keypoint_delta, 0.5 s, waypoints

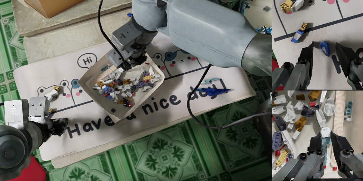R -39 961 371, -26 96 -12, -66 -8 75, 15. L -213 963 214, 17 90 39, 98 -19 -1, 34. Camera 980, 0 95 30, 100 0 0

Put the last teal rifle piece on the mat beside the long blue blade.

R500480499490499511510502489 L500478500505500499496501499
